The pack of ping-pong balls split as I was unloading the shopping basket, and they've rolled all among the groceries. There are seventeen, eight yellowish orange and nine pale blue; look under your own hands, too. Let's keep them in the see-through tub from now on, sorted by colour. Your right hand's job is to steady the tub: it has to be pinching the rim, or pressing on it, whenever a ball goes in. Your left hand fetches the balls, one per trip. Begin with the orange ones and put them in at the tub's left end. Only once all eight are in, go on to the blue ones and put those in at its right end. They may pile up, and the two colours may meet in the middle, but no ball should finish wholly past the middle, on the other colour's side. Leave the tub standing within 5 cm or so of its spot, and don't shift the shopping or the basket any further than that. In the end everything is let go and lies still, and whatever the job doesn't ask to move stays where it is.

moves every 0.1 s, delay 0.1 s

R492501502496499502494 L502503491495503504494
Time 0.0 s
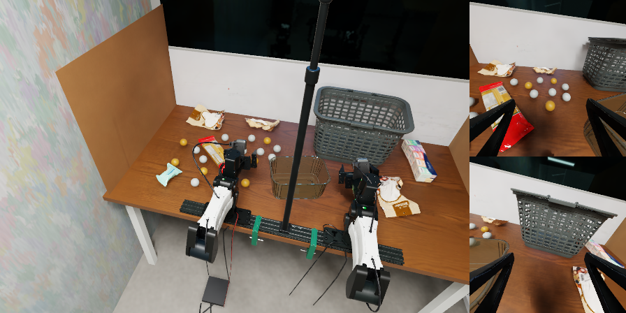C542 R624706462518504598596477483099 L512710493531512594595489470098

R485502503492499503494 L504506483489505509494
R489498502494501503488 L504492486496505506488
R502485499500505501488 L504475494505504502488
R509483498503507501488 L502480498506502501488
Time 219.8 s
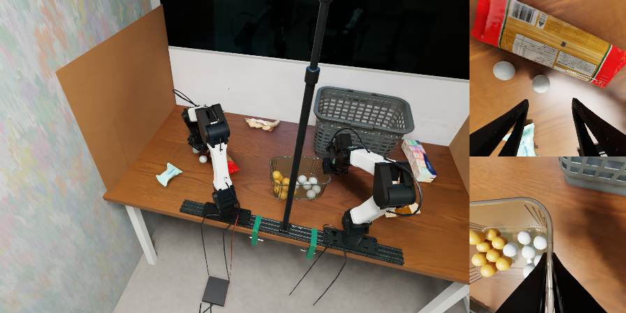C542 R601729476487585551599513504007 L462737515513598516578500437060

R502501501 L494509502
L495509501
L497507499
R502500500 L498504499
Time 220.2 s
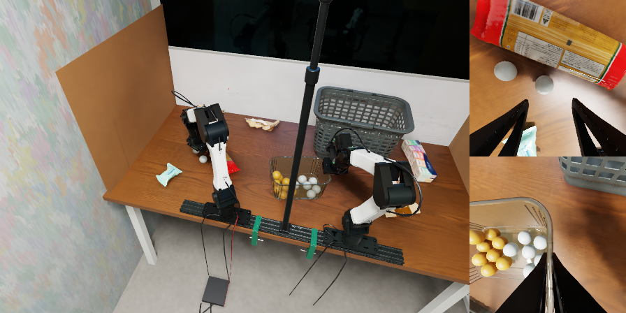C542 R601729476487585551599513504007 L460739516513598517578501437060

R502500501 L498503499
R502501501 L498503499
R502501501 L498503499
R502501501 L499502499
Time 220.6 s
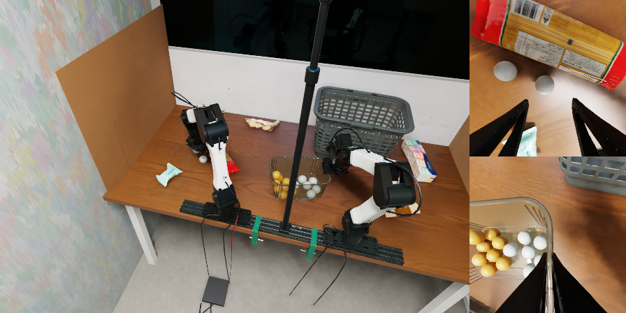C542 R601729476487585551599513504007 L460739516513598517578501437060

R502501501 L500502499
R502500501
R503500501 L501501499
R503500501 L501501498
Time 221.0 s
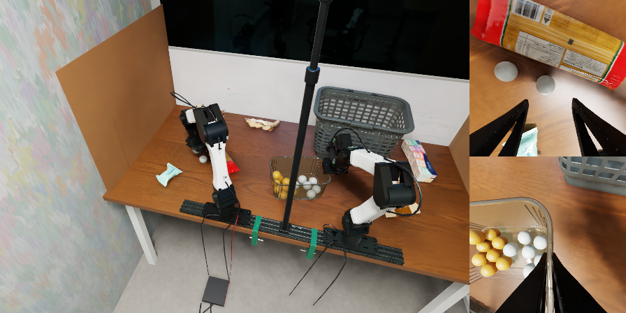C542 R601729476487585551599513504007 L460739516514597518577501437060

R502501501 L501501498
L501501498
R502501501 L501501498
R502500501 L501501498
R502500501 L501501498
R502502501 L498511501
R502503501 L496521504
R502503501 L497519502
R502503500 L499520500
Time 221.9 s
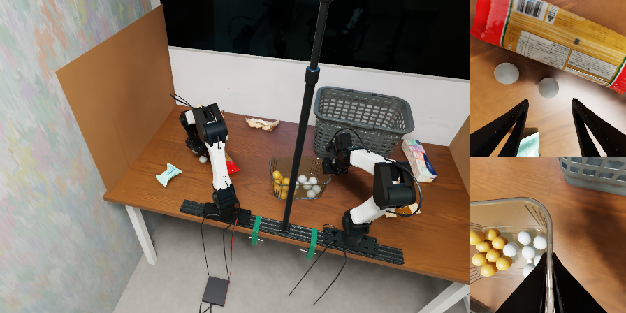C542 R601729476487585551599513504007 L459743518514597519577501437060

R502503500 L499516503
R502503500 L500514503
R503503500 L502514500
R503503500 L502512501
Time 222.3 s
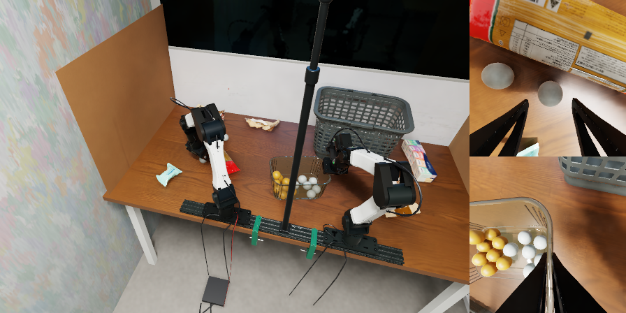C542 R601729476487585551599513504007 L458748519514597518577501437060

R502503500 L502512501
R502504500 L503510501
R502504500 L503509501
R502504500 L503509501
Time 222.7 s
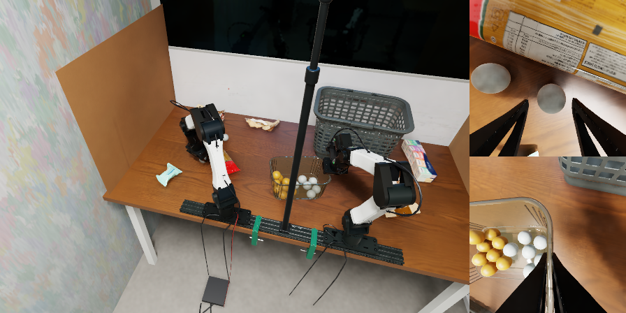C542 R601729476487585551599513504007 L458751519514597518577501437060

R502503500 L503510501
R502503500 L503509501
R502503501 L503506500
R502503500 L503503500
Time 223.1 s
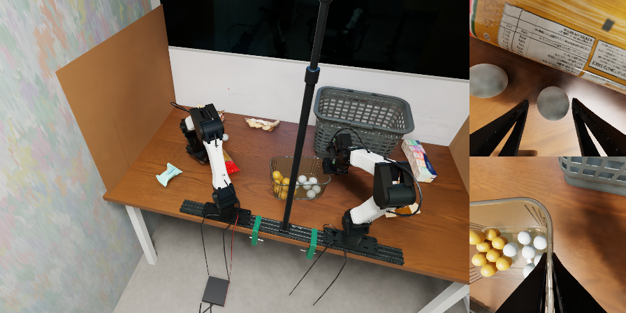C542 R601729476487585551599513504007 L458754519514597518577501437060

R503503501 L503502500
R503503501 L503502501
R502503500 L503502500500499500494
R502503500 L503503500500499500494
R502503500 L503502500499499500488
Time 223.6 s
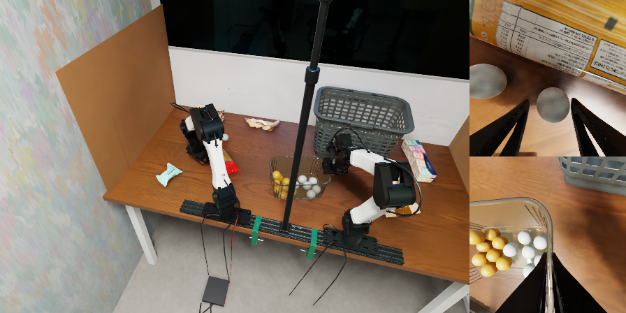C542 R601729476487585551599513504007 L458754519514597518578501437056

R502503500 L501500501500500500488
R502503500 L500500501500500500488
R502503500 L499500501500500500488
R502503500 L499500501500500500488
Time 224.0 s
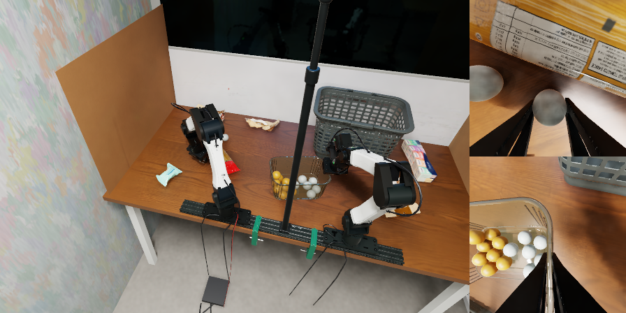C542 R601729476487585551599513504007 L459755519514597518578500437039

R502503500 L499499501500500500488
R502503500 L499499501500500500488
R502503500 L499499501500500500494
R502503500 L499499501500500500494
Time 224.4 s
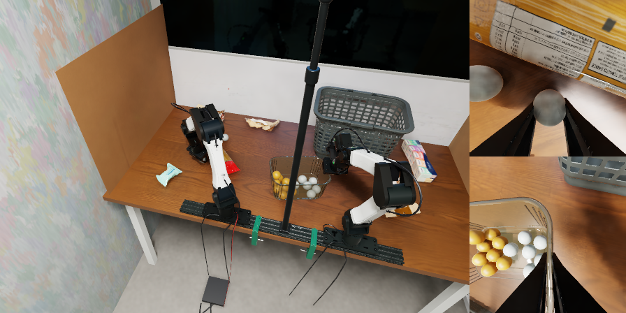C542 R601729476487585551599513504007 L459755519514597518578500437034

R502503500 L499499501500500500494
R503503501 L499499501500500500504
R503503501
R502503500
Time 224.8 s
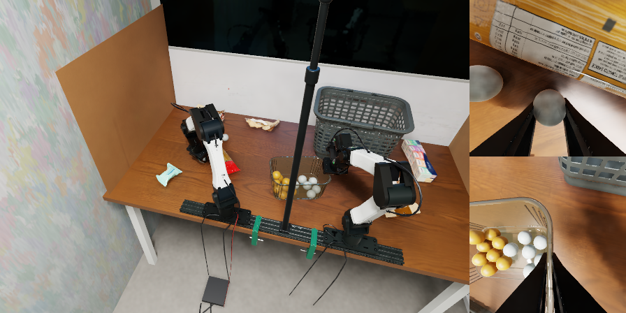C542 R601729476487585551599513504007 L459755519515597518578500437034

R502503500
R502503500 L504483499
R502503500 L509466497
R502503500 L518447496
R502503500 L524431498506501502500
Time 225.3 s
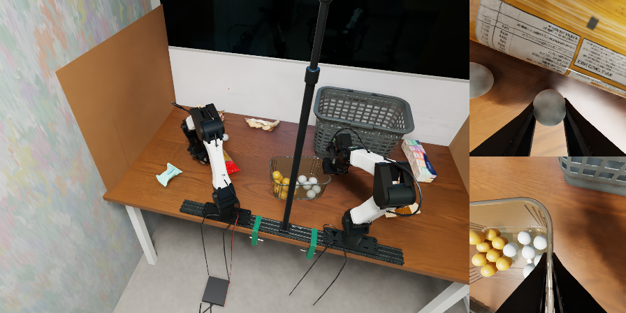C542 R601729476487585551599513504007 L461754517517598513578495437034

R502503500 L532429496508501501500
R502503500 L538436492508502499500
R503503501 L540453488506502497500
R503503500 L540465487505502495500
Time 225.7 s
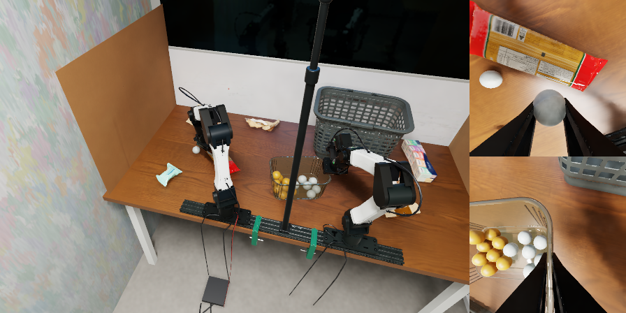C542 R601729476487585551599513504007 L472733513518597514575495435034

R502503500 L539473484504502494500
R502503500 L529483485502501495500
R502503501 L531487484502502494500
R502503500 L535489481501503493500
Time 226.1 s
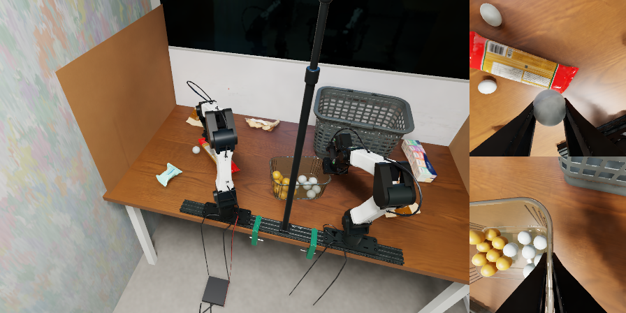C542 R601729476487585551599513504007 L483725509522596516573494432034

R502503500 L542488477501504492500
R502503501 L532489483502502494500
R503503501 L532490483502502494500
R503503500 L536492480501502493500
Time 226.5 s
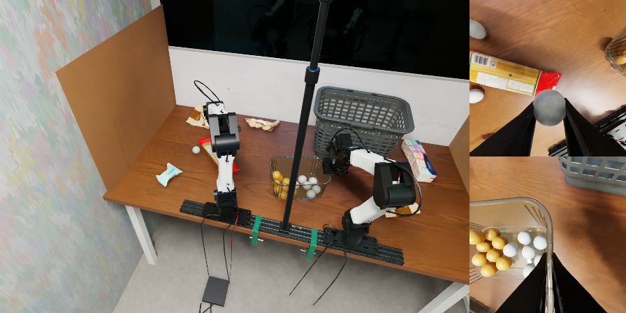C542 R601729476487585551599513504007 L493722505528595515570491429034

R502503500 L542491477500503492500
R502503500 L531492482501501493500
R502503500 L531493482501501493500
R502503500 L535494480500502493500
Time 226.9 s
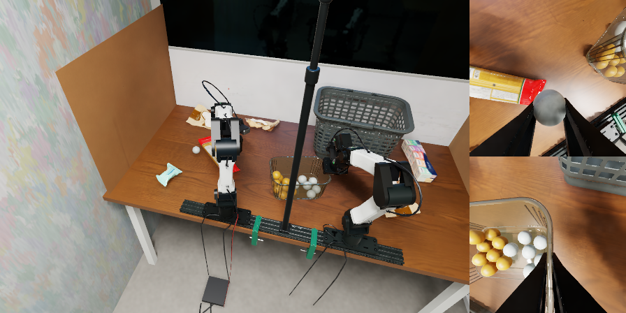C542 R601729476487585551599513504007 L503720500533593514566487426034

R502503500 L543493479501503492500
R503503500 L531494485501501493500
R503503501 L530495484500501493500
R502503500 L534495484500501493500
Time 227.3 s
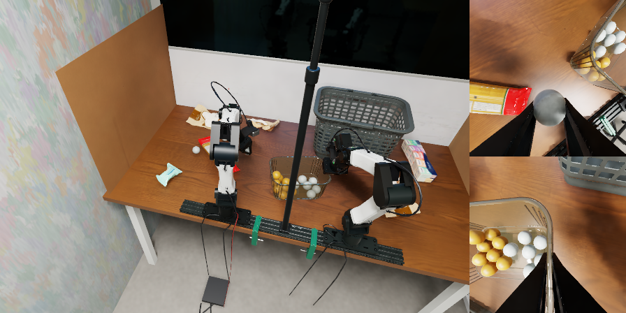C542 R601729476487585551599513504007 L515719495539591512562483423034

R502503500 L536495482501502493500
R502503500 L537495482500501492500
R502503500 L537496481500501492500
R502503500 L539497481499502492500
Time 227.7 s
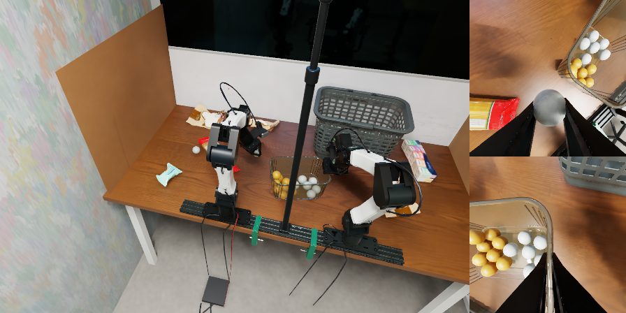C542 R601729476487585551599513504007 L527718491545589511557481420034

R502503500 L539497480499501492500
R502503501 L538497481498501492500
R503503500 L537498481498501492500
R503503501 L536499482498501492500
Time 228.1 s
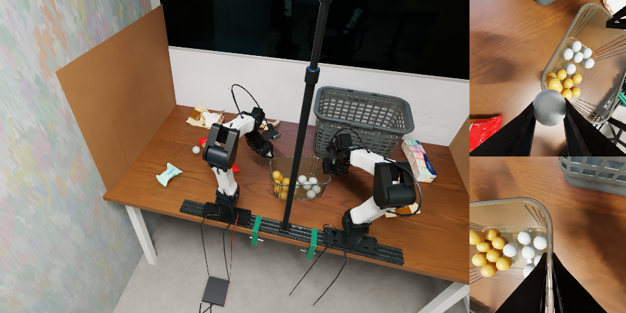C542 R601729476487585551599513504007 L541717487552585509552478418034

R502503501 L536500482498501492500
R502503500 L536502482497501493500
R502503500 L535504482496501494500
R502503500 L535509483496502495500
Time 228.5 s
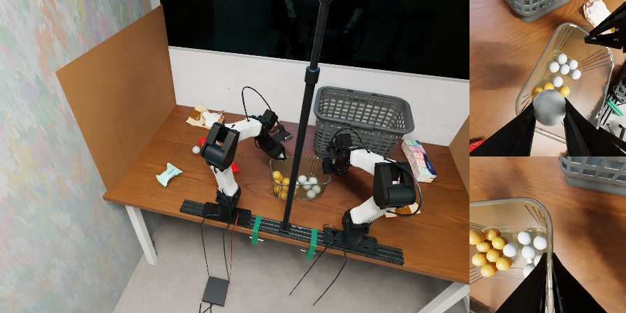C542 R601729476487585551599513504007 L554716483559580509546475415034

R502503500 L534512484496502495500
R502503500 L533514485496501496500
R502503500 L531516485496501496500
R502503500 L530520487497501497500
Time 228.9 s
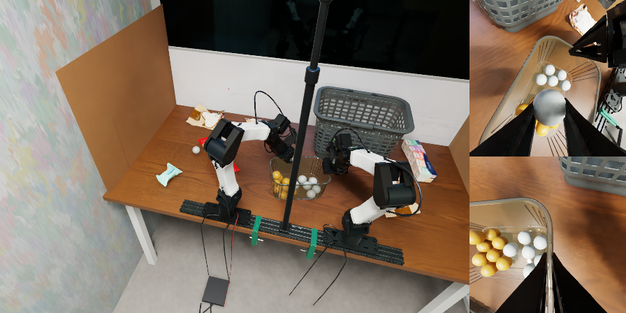C542 R601729476487585551599513504007 L566717480565576505541471413034

R503503500 L528523488497500499500
R503503501 L525529490497499500500
R502503500 L522533493498499500500
R502503500 L517536495
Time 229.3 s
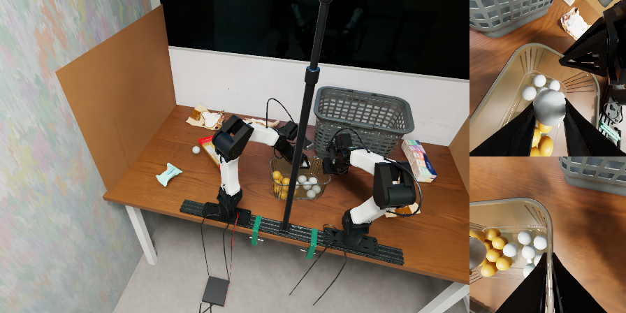C542 R601729476487585551599513504007 L580724477570572502536468412034

R502503500 L514536496498498502500
R503503500 L507525496499498502500
R503503500 L505522497
R502503500 L505520497
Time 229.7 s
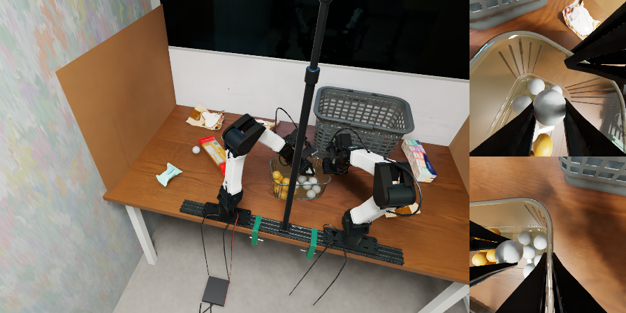C542 R601729476487585551599513504007 L586733476570572501536466413034

R502503500 L504519497
R502503500 L502519496
R502503500 L502516497
R502503500 L501515497
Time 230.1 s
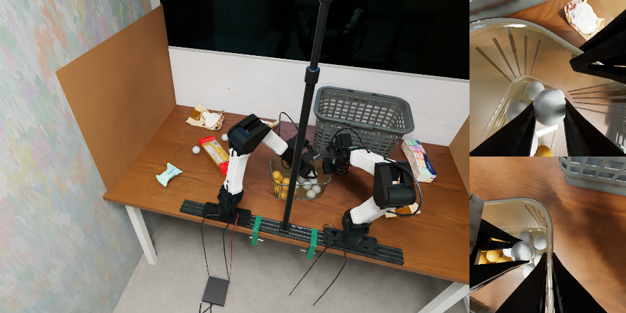C542 R601729476487585551599513504007 L589738476570572501536466413034

R502503500 L499512497
R502503500 L499511498
R502503500 L500511498
R503503500 L500512497
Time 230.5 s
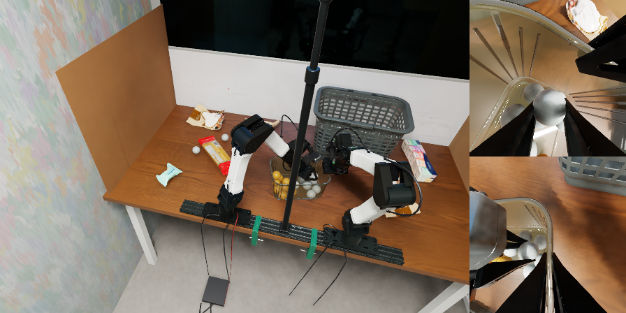C542 R601729476487585551599513504007 L591740476569572501536466413034

R503503501 L500511497
R502503500 L499508498
R502503500 L497505498
R502503500 L497503499
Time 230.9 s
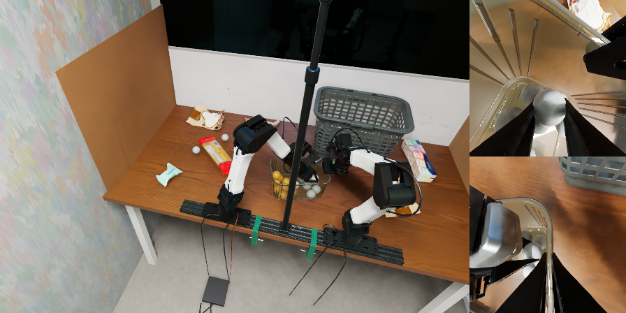C542 R601729476487585551599513504007 L592743475569572501536466413034

R502503500 L497502499
R502503500 L497503499501499501514
R503503500 L497503499501499501514
R503503501 L497503498501500501508
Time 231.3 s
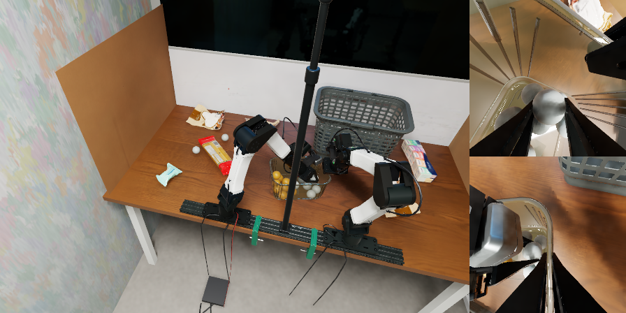C542 R601729476487585551599513504007 L592743475569573501537466413042

R502503500 L497502499
R502503500 L499501500
R502503501 L500499500
R502503500
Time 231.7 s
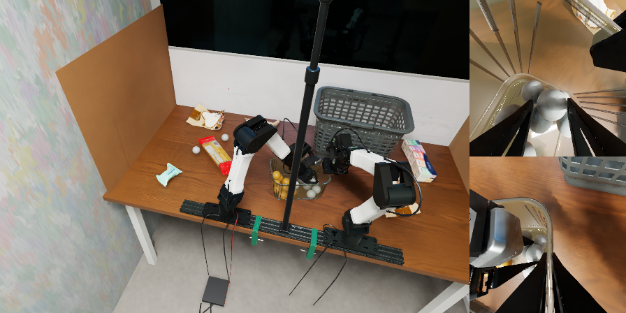C542 R601729476487585551599513504007 L591744475568573501538467413047

R502503500
R503503501
R503503500
R502503500
R502503500
R502503500
R502503500
R502503500
R503503500 L491484501
R503503500 L481468503
R502503500 L470450507
R502503500 L465439513503500495500
R502503500 L459441516503500496513
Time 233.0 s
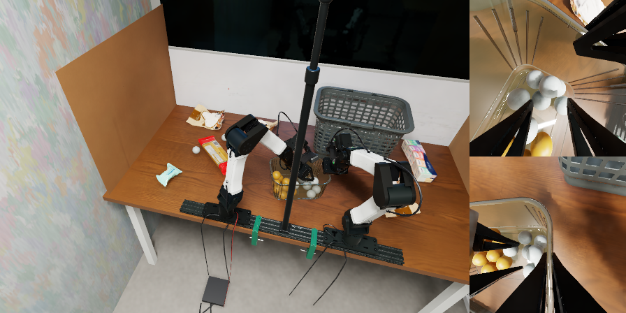C542 R601729476487585551599513504007 L583736474565576501539467414047

R502503500 L457444516503502497513
R502503500 L463454521504502498507
R503503500 L471460526507503498500
R503503500 L473469527507503499500
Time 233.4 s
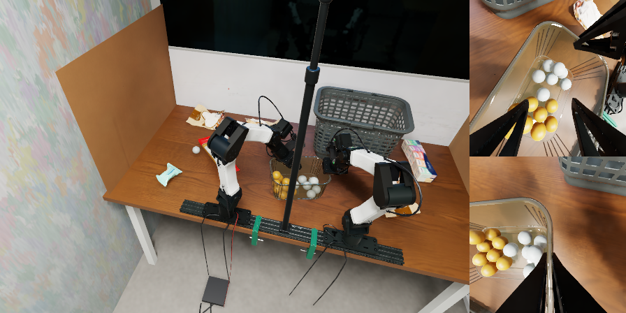C542 R601729476487585551599513504007 L566723479562578502543468416059

R502503500 L482477520506503499500
R502503500 L482481523506503499500
R502503500 L478483526506502501500
R502503500 L472485533507501502500
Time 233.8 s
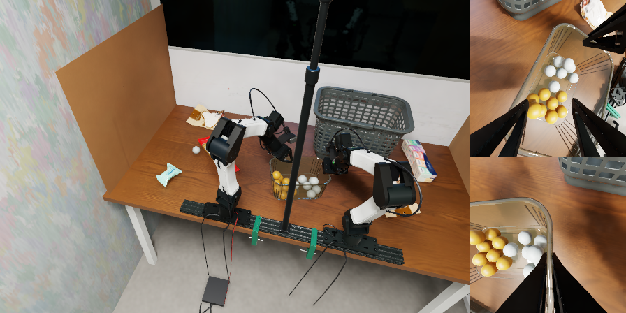C542 R601729476487585551599513504007 L557719485559581504544471415059

R502503500 L481489527506502501500
R503503500 L481495527505502503500
R503503501 L478499529504502505500
R502503500 L472501536505500506500
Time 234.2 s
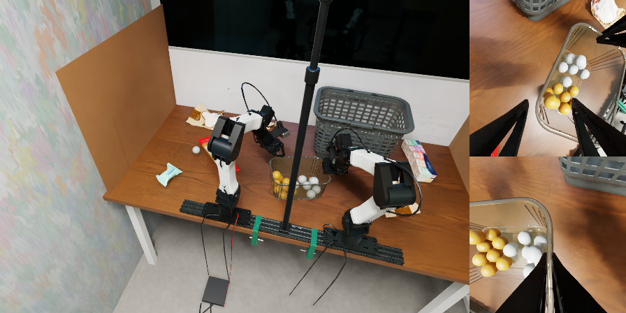C542 R601729476487585551599513504007 L549717493555583507546477414059

R502503500 L479500530505501504500
R502503500 L477501530505501505500
R502503500 L475501531505500505500
R502503500 L472502535505499506500
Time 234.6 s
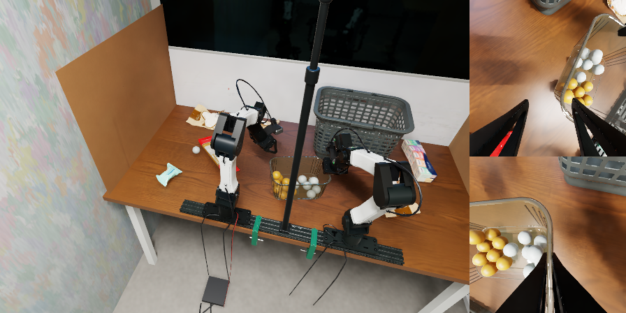C542 R601729476487585551599513504007 L541719501550586510548482414059

R503503500 L471504535504499507500
R503503500 L469504536504500507500
R502503500 L478502527504500505500
R502504500 L477502527504500505500
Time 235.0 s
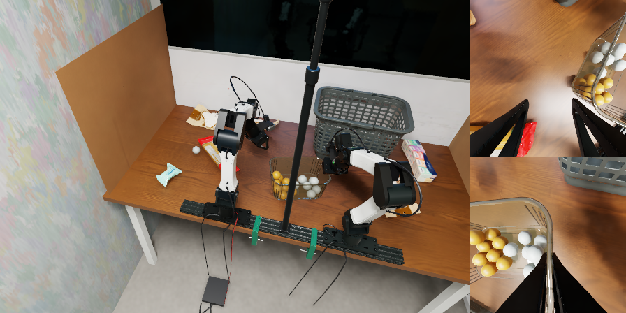C542 R601729476487585551599513504007 L532721510544589513550488415059

R502503500 L476502529504500506500
R502503500 L469504535504499507500
R502503500 L467506535503499508500
R503503500 L467506535503499508500
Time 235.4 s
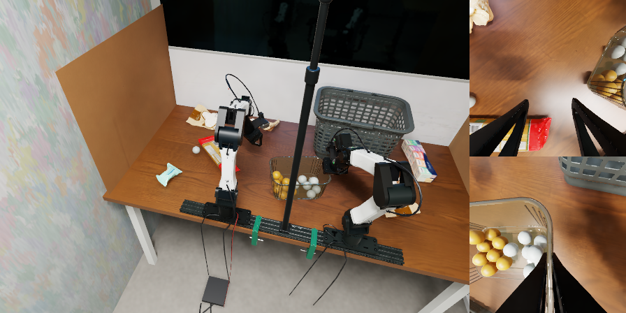C542 R601729476487585551599513504007 L525723519538591516552494415059

R503503500 L467506535504499508500
R502503500 L466506534504499508500
R502504500 L466506534504498508500
R502503500 L466507534503498508500
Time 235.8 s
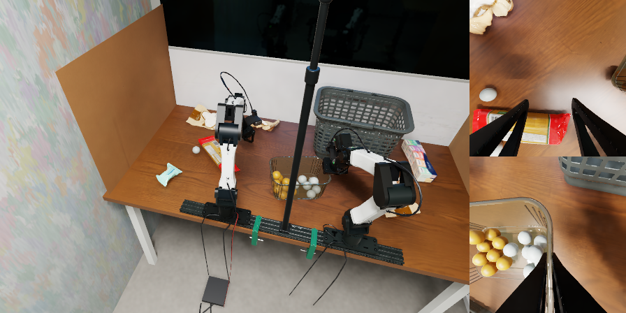C542 R601729476487585551599513504007 L515725529531593520553501415059

R503503500 L465507534503498508500
R503503500 L465508534502498507500
R502503500 L464509533502499507500
R502503500 L465511532502499506500
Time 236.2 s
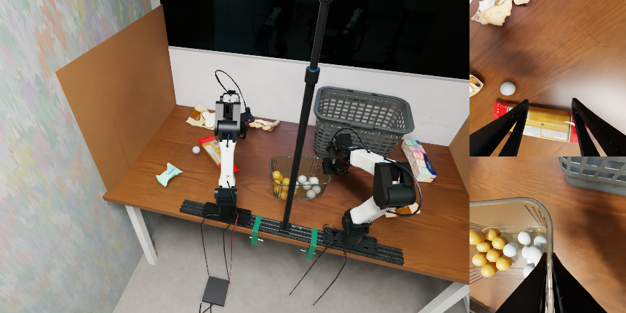C542 R601729476487585551599513504007 L506727539523594524555508417059

R502503500 L465512531502499505500
R502503500 L466514530501499503500
R502503500 L468515529
R502503500 L477512520
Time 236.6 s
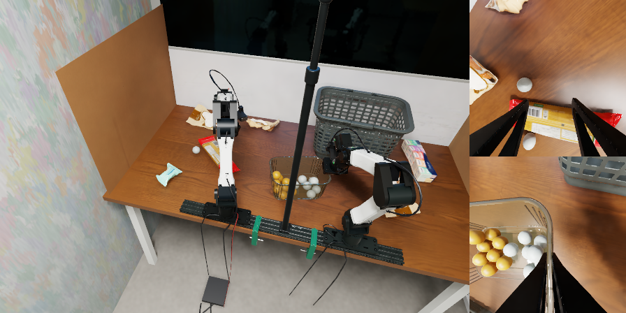C542 R601729476487585551599513504007 L496731548518595526555512417059

R503503500 L481512516
R503503500 L483511515
R502503500 L484510515
R502503500 L485512512
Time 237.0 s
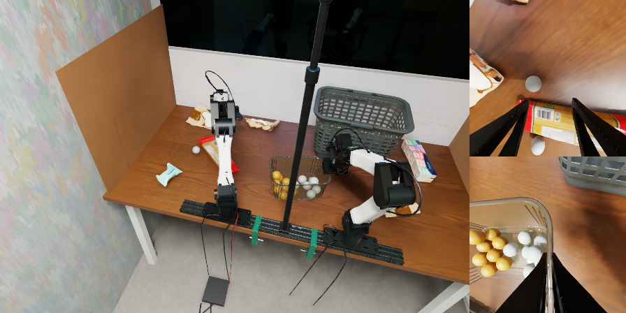C542 R601729476487585551599513504007 L491735553517595526554513417059

R502503500 L488512510
R502503500 L489511509
R503503500 L490509509
R503503500 L490508509
